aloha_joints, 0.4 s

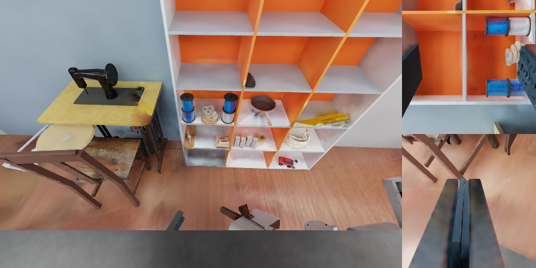R joints -60 64 -9 -115 -26 52 101, 261 -86 203, 53 64 -55, 45 -77 -46, 0. L joints -33 -102 130 -94 17 -36 116, 219 75 267, 87 -49 1, 1 1 -100, 52. Torso joints 259. Base. Camera 62 0 906, 64 0 -77, 0 -100 0
[-0.578, -1.781, 2.275, -1.638, 0.305, -0.631, 2.023, 0.55, -1.053, 1.114, -0.166, -2.001, -0.448, 0.899, 1.758, 0.00, 0.259, 0.000, 0.000, 0.000]

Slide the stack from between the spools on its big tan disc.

[-0.578, -1.781, 2.276, -1.637, 0.303, -0.631, 2.026, 0.54, -1.053, 1.115, -0.167, -2.001, -0.449, 0.899, 1.760, 0.00, 0.231, 0.000, 0.000, 0.000]
